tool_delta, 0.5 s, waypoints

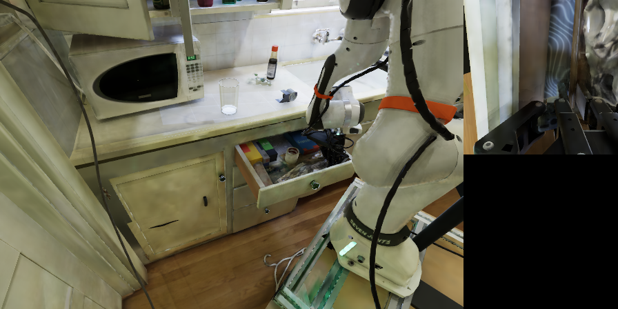R 438 692 661, 11 95 -28, -39 30 87, 13. Camera 518, 0 68 73, 100 0 0

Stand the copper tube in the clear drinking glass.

R497503506499499499501
